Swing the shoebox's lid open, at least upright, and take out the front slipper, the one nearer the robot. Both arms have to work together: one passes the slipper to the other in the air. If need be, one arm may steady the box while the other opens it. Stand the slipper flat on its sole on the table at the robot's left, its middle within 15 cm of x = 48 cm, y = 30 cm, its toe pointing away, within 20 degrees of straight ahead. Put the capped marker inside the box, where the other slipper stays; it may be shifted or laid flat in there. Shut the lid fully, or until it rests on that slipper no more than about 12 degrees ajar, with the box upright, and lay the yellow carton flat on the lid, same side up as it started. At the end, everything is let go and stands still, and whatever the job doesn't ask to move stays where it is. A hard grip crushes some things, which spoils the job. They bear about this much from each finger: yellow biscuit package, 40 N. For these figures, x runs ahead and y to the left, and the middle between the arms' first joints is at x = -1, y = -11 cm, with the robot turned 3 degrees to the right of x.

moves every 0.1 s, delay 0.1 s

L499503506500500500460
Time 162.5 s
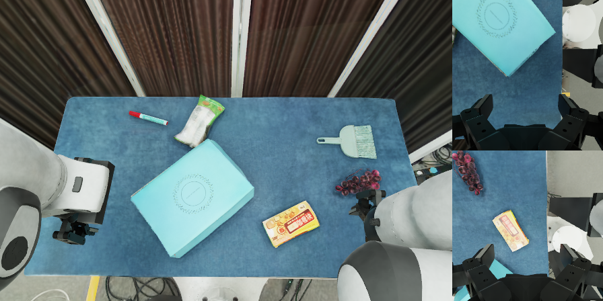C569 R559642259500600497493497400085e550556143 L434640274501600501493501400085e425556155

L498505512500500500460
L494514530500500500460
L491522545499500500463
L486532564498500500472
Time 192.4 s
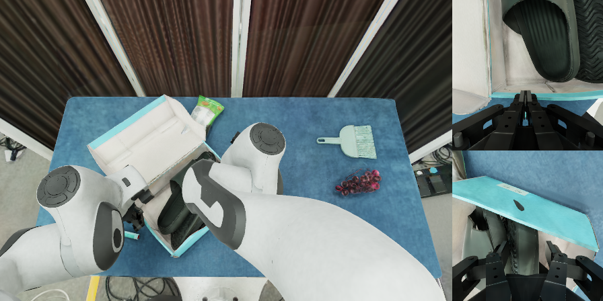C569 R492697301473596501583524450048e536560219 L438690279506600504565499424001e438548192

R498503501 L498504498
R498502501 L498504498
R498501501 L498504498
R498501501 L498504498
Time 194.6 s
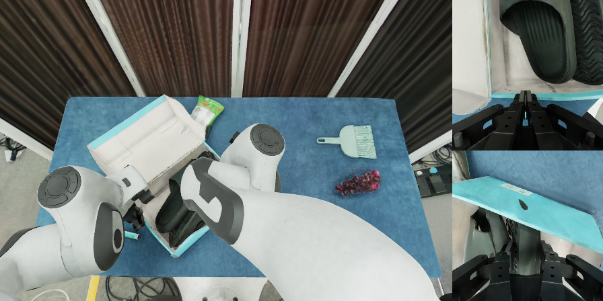C569 R491698302471596502582526449032e535560220 L438690279506600504565500424001e438548192

R499459499498503499490 L498503497
R500446500497503500490 L498503497
R501436500497502501470 L498503497
R502428500497502502471 L498503497
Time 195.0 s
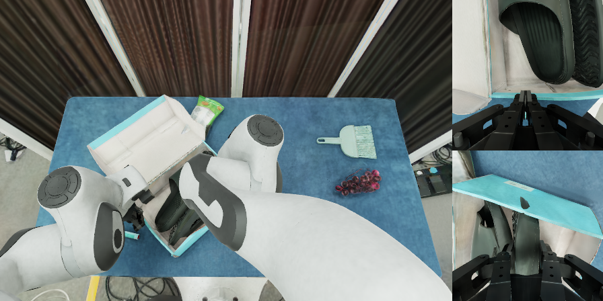C569 R490691302471596499581524447029e537558216 L438690279505600504564500424001e438548192

R503424500496503503472 L498503496
R502419499495504503473 L495498494
R501416499493505503473 L491493492
R497428500491508502473 L481476487
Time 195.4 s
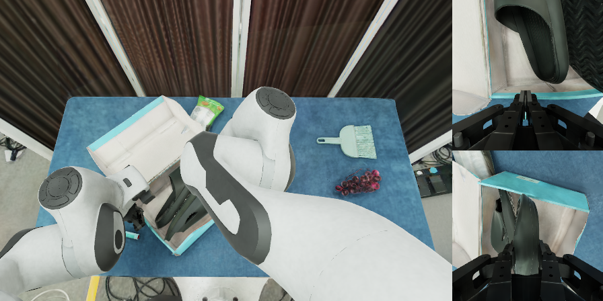C569 R489673303467594495579525444027e541554209 L438690279505600505564500423001e439548191

R494441503490511501490 L472460481
R494461503487519499490 L457443474500494500499
R495476502483525496490 L448431468502489500499
R496485502480530495490 L441428462503484501499e549534403
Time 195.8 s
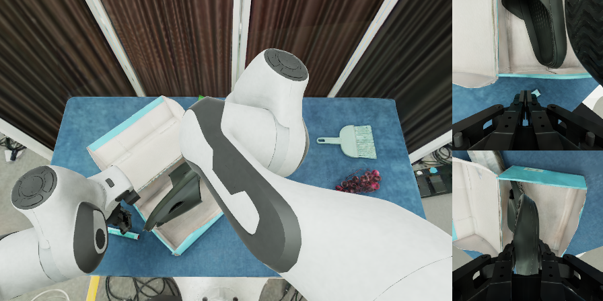C569 R486657305463592490570521432026e543553206 L429683276506600502568498427001e441550182

R495489504479533494490 L438429457504482501499e554541413
R494490507478535494490 L445431460504479501499
R492490508478535494490 L452433465504477500499
R490489509478536495490 L475440481504473499499
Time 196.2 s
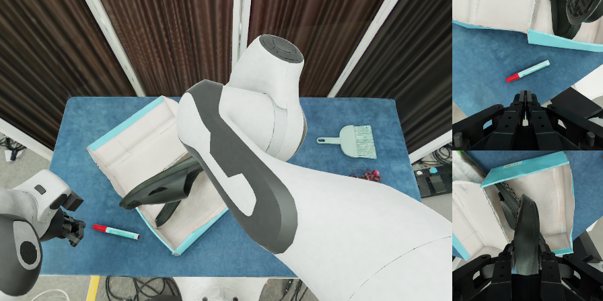C569 R484656305462591483545502411026e542554209 L410664266504600505582499443001e452557163

R488489510478536495490 L493446496504470498499
R487489510478536495490 L520451519505465497499
R486489510477536496490 L540455536506461496499
R485489510477536496490 L558460550507459495499
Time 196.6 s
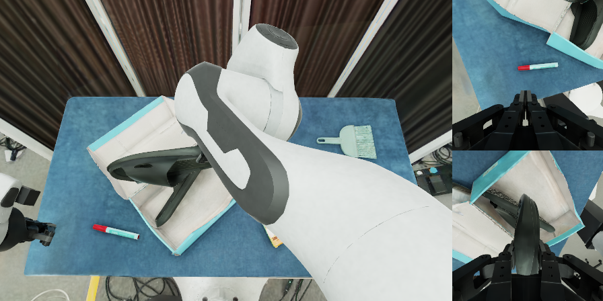C569 R481655308459589478510480402026e540556214 L405651266502599511597501474001e462563157

R486489510478536496490 L567463556507458495499
R486489510478536495490 L570464559507458494499
R486489509478536495490 L569465561507458494499
R485488508478535495490 L568466563507458494499
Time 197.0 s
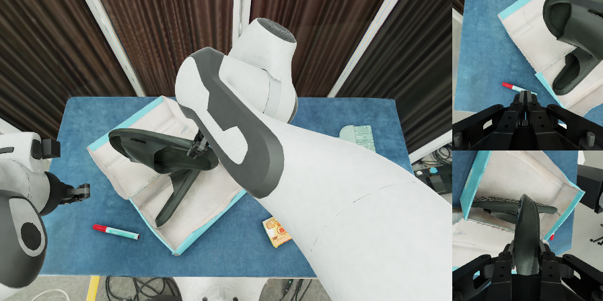C569 R477656311453585475474460412026e539559218 L422642282497598518598499518001e467565160

R485488508478534496490 L567466565507459494499
R487488507481530496490 L563469562507462493499
R488488506483527496490 L559471557507466493499
R491488504487520497490 L546476544505474494499
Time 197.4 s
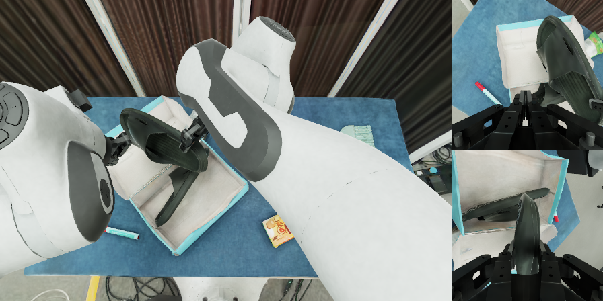C569 R474656314448581475447446435026e537561221 L440635299491597523582495557001e474566168

R493487503490515498490 L536480532504481495499
R495487501494509499490 L525486518502489495499
R497488501496505499490 L518489508501495495499
R497488500498503499490 L514492502500498496499
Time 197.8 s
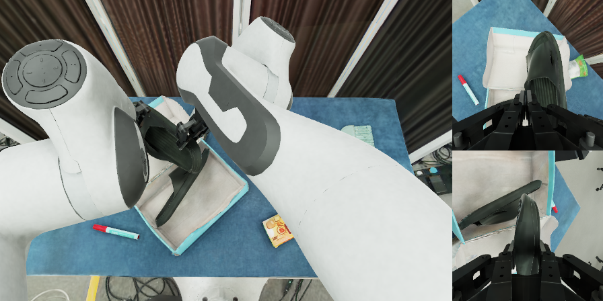C569 R472655315445580475437441449026e537561222 L448630309488596526569490572001e477566175

R497488499 L513493499499500496499
R497488499 L513494498499501497499
R498489498 L514493498499501497499
R499491498 L512494498
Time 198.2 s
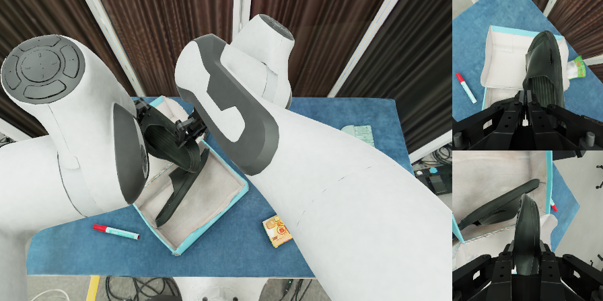C569 R472654315446580475436441450026e537561222 L449630309489596525568489573001e477566175

R501494498 L508495498
R502497498 L503497498
R502498497 L500499498
R502499497 L498500498
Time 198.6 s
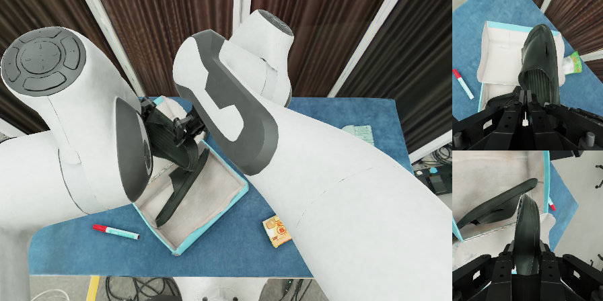C569 R471653315446580475436441451026e536561222 L452629309491597525568488572001e477566175

R501500497 L498500498
R501500497 L498500499
R501501497 L497500499
R501501497 L497500499
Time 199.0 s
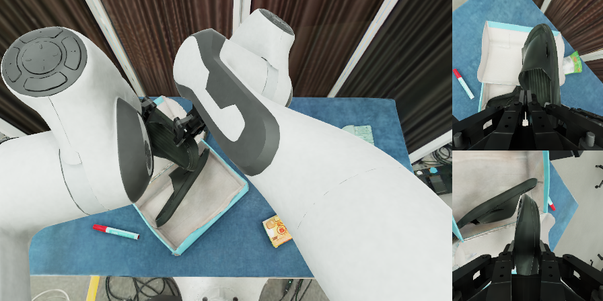C569 R472652315446580475436441451026e536561222 L452629309491596525568488572001e477566175

R501501498 L498501499
L498501499
hold
hold
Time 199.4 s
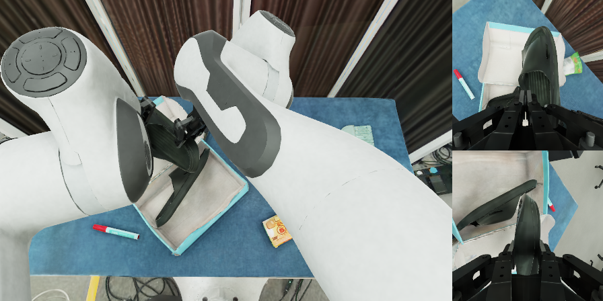C569 R472652314446580475436441451026e537561221 L451629309490596525568488572001e478566175

hold
hold
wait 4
L501500500500500500539
L501500500500500500539
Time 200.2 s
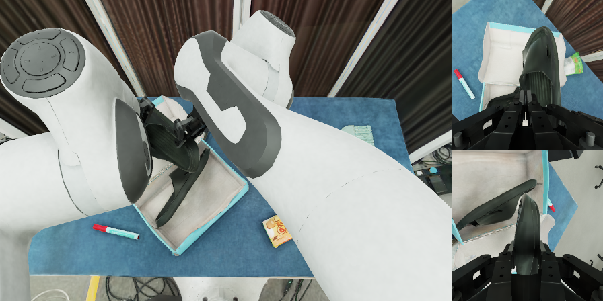C569 R472652314446580475436441451026e537561221 L451629309490596525568488572003e478566175

L500506499502500496536
L500513499503500493528
L497529497506500485519
L495542496508500478511
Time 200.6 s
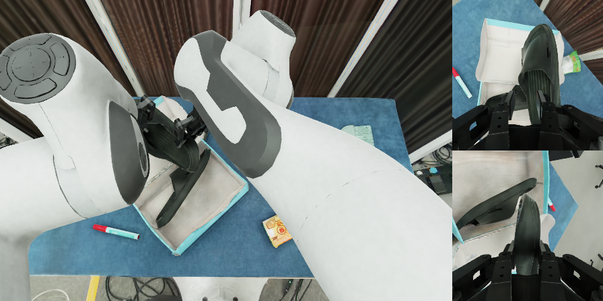C569 R472652315446580475436441451026e537561221 L451630309495596526567484572033e477566174

L494553494510500472500
L494560494510501469500
L496563495509501468500
L498564496508501468500
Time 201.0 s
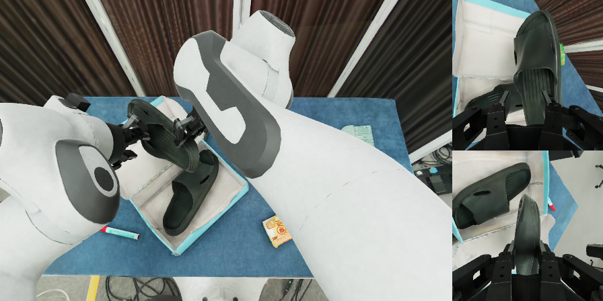C569 R472652315446580475436441451026e537561221 L449643307521591537559458569040e470561173

L503557502505501476500
L506551508503501484500
L512542516500501491500
L517536522500501495500
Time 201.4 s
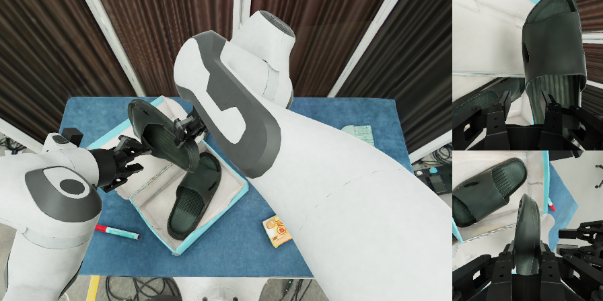C569 R472652315446580475436441451026e537561221 L447659306541580543548441565040e456553181

L518530523
L519526524
L515518519
L511511515
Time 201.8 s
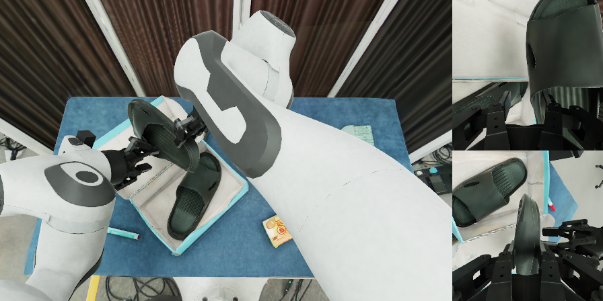C569 R472652315446580475436441451026e537561221 L450667309542580543547440565040e448550191

L508506512
L507503510
L506502509
L506502508
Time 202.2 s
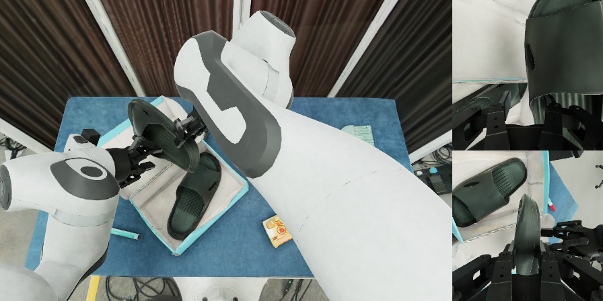C569 R472652315446580475436441451026e537561221 L451668311543579543546440565040e445549195

L505503507
L504503505
L502502503
hold
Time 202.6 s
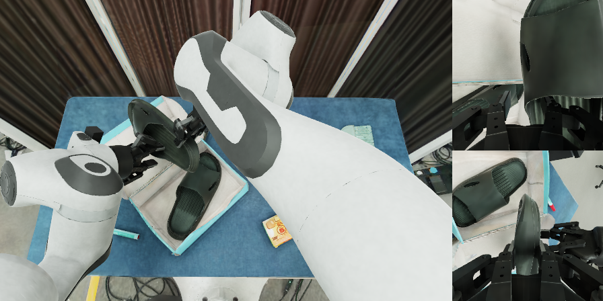C569 R472652315446580475436441451026e537561221 L453669312544579543546439565040e443549197

hold
hold
hold
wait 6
L499499499500500501460
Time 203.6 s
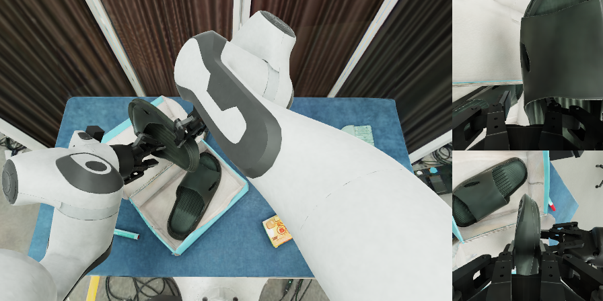C569 R472652315446580476436441451026e537561221 L453669313544579542546439565040e442549198

L499499499500500501460
L500499498500500500463
L500500498499500500472
L500500498499500500481
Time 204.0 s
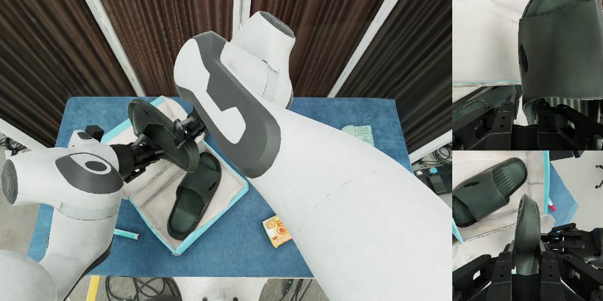C569 R472653315446580475436441451026e537561221 L453669313544579543546439565015e443549198

L500500498499500500490
L500500498499500500494
L501500498499500500494
L501500498499500500494
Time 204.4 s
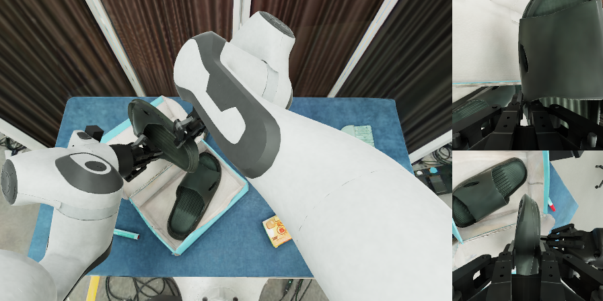C569 R472653315446580475436441450026e537561221 L452669313544579543546439565006e443549198

L501500498
L501500498
L501500498
L501500498
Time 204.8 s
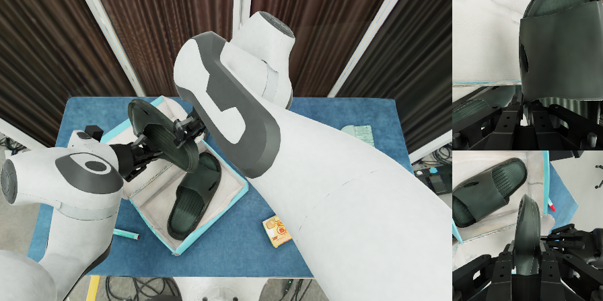C569 R472653314446580475436441451026e537561221 L452669313544579543545440566005e443549198

L501500498
L501501498
L501501499
hold
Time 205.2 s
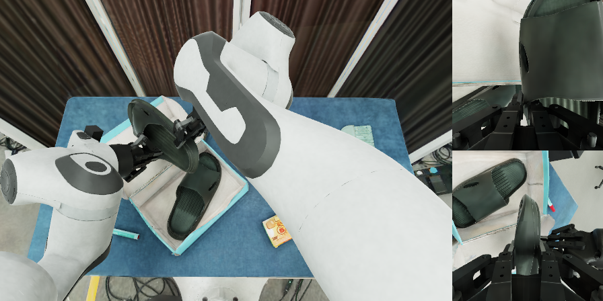C569 R472653314446580475436441451026e537561221 L452669313544579543545440566005e443549197

R500499502
R500499502
R500499502500500500530
R500499502500500500530 L501501499
R500499502500500500530
R499499501500500500521
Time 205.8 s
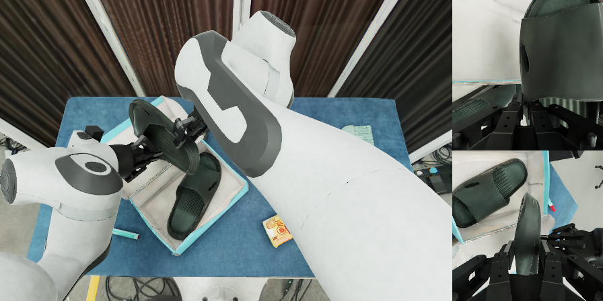C569 R472652315446580475436441450039e537561221 L453669312544580542546440566005e443549197

R499503497499500500512 L498497504
R499505495 L496495506
R503500497 L490493503
R507495499 L485492500
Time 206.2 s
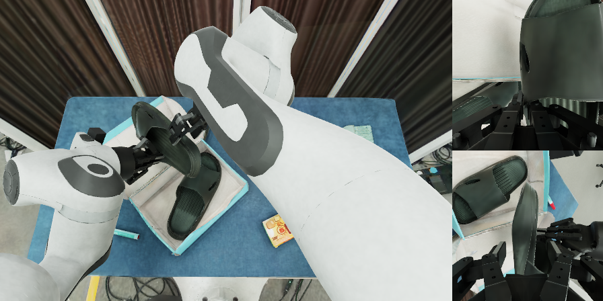C569 R472651316445580476436442450055e537561221 L453670311544580541547441566005e444549197

R516483504 L467491500501502503495
R525472510 L451491499500506507495
R525475513503495501500 L432493506498512514495
R523483513508491502500 L420494514497516519495
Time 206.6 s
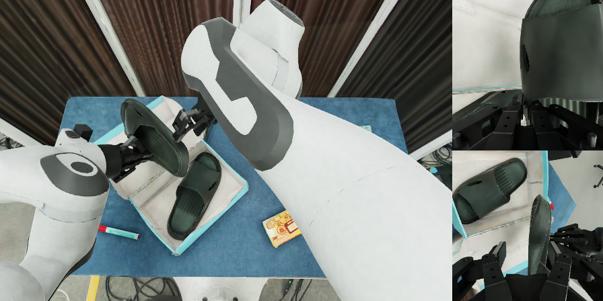C569 R475648317445580475437441450055e538561222 L443668311541582540552443564005e443549196

R516496510516481504500 L415495516497519521495
R512506508523473505500 L414498516497519520495
R509515509528467507500 L416503506496521520495
R507522512531465508500 L417507496495523521495
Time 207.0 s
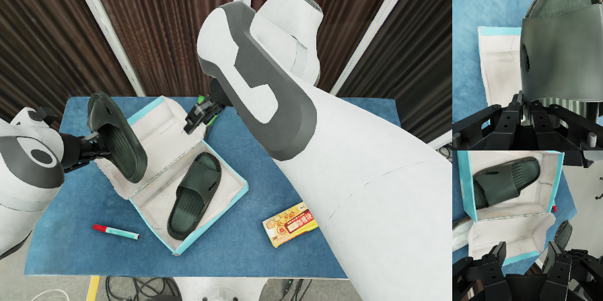C569 R480645321444580478451447431055e539561222 L416666313524592530576463554005e439549200

R507528514532464508500 L419510485495523522495
R507532515533464509500 L421510477496523522495
R506533515533464510500 L423513473497523523495
R505532515533464511500 L423517469497524525495
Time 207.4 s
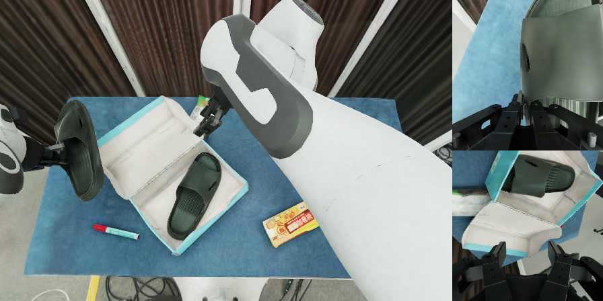C569 R482652326445582484486472405055e540562224 L390667306506598520592487536005e434549203

R504530515533464511500 L430532469497521524495
R503529516533465511500 L437545471498519522495
R503528516534465512500 L458554483499513515495
R501520512524476509500 L481553495501507507495
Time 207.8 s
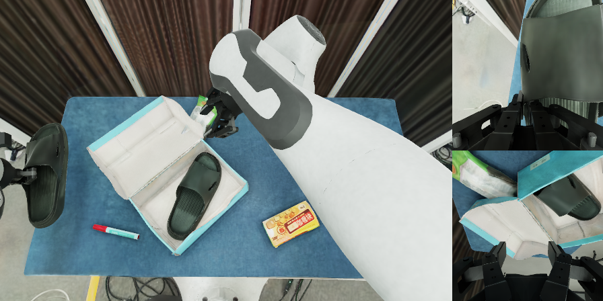C569 R484660330441580489525505403055e541564227 L366674295482597516598516515005e428549205

R501521512524475508500 L496550508503503502495
R500514508517483506500 L503547514504501500495
R499514510518482507500 L504547515504500500495
R499516512520480507500 L502549516504499500495
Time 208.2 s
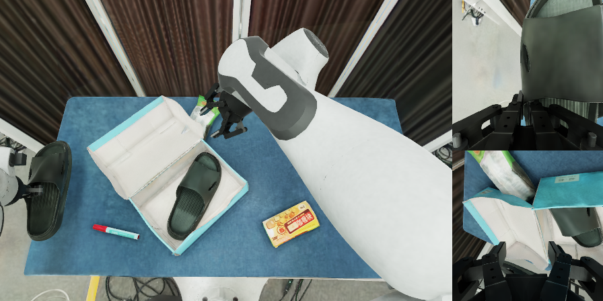C569 R485666332438578491547527416055e542566231 L362688291474595515596525510005e413551209

R500514512519482507500 L503544517504499499495
R499513511515486506500 L505538518504499497495e463521528
R498508510510492504500 L505532517503499496495e472519526
R497504509506496502500 L505528516503500497495
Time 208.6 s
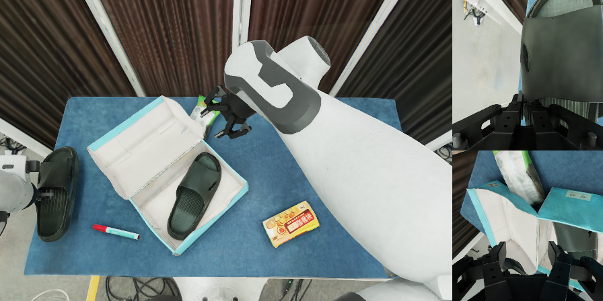C569 R486670334435576492558542431055e543568233 L361699291472595515596527510005e402555213

R496501508504499502500 L504525514503500497495
R496500507503500501500 L505524513503500497495
R496500506 L505520512503500497495
R497501506 L505516511503500496495
